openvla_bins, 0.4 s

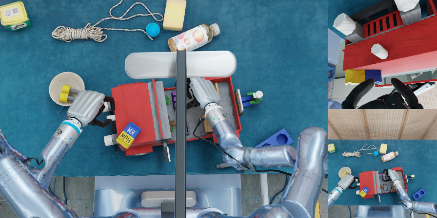R 46 -42 1293, -93 11 34, -3 -97 23, 57, tips -36 92 122, -52 136 137, -53 87 95, -55 85 65, -70 83 53. L -156 18 1211, 74 33 59, 29 -94 16, 25, tips 20 100 114, 44 117 137, 38 76 82, 48 75 63, 62 70 51. Camera 1346, 0 -25 -97

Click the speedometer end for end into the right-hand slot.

132 121 109 133 106 174 154 128 128 128 128 128 128 128 128 128 128 128 128 128 128 128 136 129 118 141 135 186 102 129 127 130 128 132 129 128 128 128 128 128 128 128 128 128
